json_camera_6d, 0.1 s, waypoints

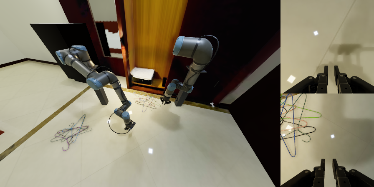R 302 130 1009, -3 66 75, 84 43 -34, 20. L -140 447 1012, 4 76 65, -55 56 -62, 17. Camera 1075, 0 -73 -68
{"right": {"position": [0.302, 0.130, 1.009], "rotation": [0.542, -0.623, 0.565, 0.840, 0.427, -0.335], "gripper": 0.020}, "left": {"position": [-0.140, 0.447, 1.012], "rotation": [0.835, 0.333, -0.439, -0.549, 0.564, -0.617], "gripper": 0.017}}

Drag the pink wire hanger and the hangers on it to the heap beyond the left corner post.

{"right": {"position": [0.302, 0.130, 1.009], "rotation": [0.545, -0.624, 0.561, 0.838, 0.427, -0.339], "gripper": 0.020}, "left": {"position": [-0.056, 0.390, 1.078], "rotation": [0.860, 0.299, -0.414, -0.508, 0.584, -0.632], "gripper": 0.017}}
